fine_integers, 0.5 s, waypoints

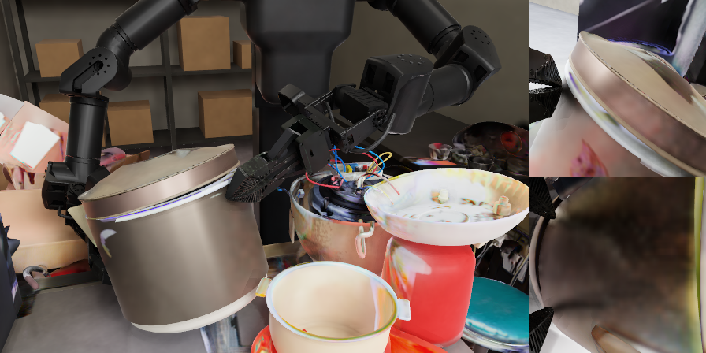R 378 -351 36, 66 67 -34, 72 -70 0, 95. L 502 -209 256, 25 -85 -46, -38 35 -86, 0. Camera 1135 -258 546, -91 14 -38, 15 99 0
37789,-35083,3591,-20835,-8843,-14610,9460,50203,-20871,25586,-7343,25766,-16312,0

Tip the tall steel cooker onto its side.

37335,-35986,4730,-19834,-8378,-15697,9400,46563,-25195,29142,-6845,25925,-17040,0
